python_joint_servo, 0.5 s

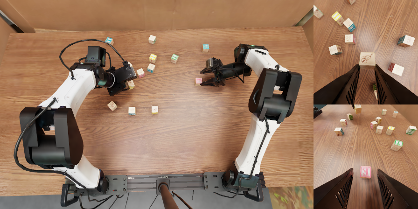R joints -10 139 105 -67 -55 -103, 439 -190 58, 3 82 -58, 100 -4 0, 55. L joints -3 109 74 -40 24 62, 398 158 91, 23 -44 -87, -92 -38 -5, 29. Camera 66 33 790, 32 -1 -95, -3 -100 0
right.servo_j([-0.179, 2.433, 1.826, -1.177, -0.952, -1.804])
right.gripper.move(0.055)
left.servo_j([-0.045, 1.894, 1.293, -0.701, 0.426, 1.075])
left.gripper.move(0.029)

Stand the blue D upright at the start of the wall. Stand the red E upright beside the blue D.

right.gripper.move(0.056)
left.servo_j([-0.318, 1.890, 1.451, -0.992, -0.011, 1.021])
left.gripper.move(0.019)
